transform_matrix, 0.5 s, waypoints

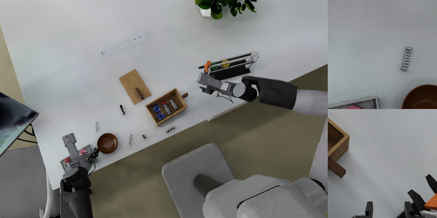R 518 -157 133, 56 22 -80, 66 -70 27, 42. L 445 488 74, 42 -4 -91, -4 -100 2, 45. Camera 283 172 1120, 20 -9 -98, -41 -91 0
right matrix: 0.501 0.660 0.559 0.518 0.678 -0.701 0.220 -0.157 0.538 0.269 -0.799 0.133; gripper: 0.042
left matrix: 0.907 -0.041 0.419 0.445 -0.028 -0.999 -0.038 0.488 0.420 0.023 -0.907 0.074; gripper: 0.045

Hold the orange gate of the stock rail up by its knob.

right matrix: 0.520 0.196 0.831 0.510 0.342 -0.940 0.007 -0.193 0.783 0.280 -0.556 0.109; gripper: 0.044
left matrix: 0.835 -0.381 0.397 0.481 -0.305 -0.921 -0.242 0.297 0.458 0.080 -0.885 0.121; gripper: 0.046
